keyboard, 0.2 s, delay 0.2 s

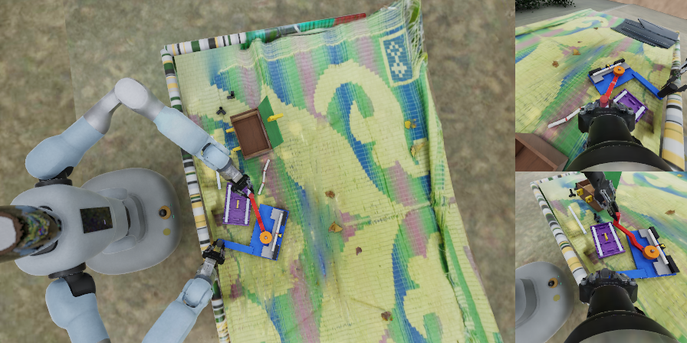R -162 1357 -181, 16 87 47, 93 2 -35, 27. L -28 1351 18, 43 76 -49, -71 -5 -70, 24. Camera 1429, 0 100 9, 100 0 0

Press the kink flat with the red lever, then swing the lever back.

R> x13 L> d36 f1 s1 e4 x12
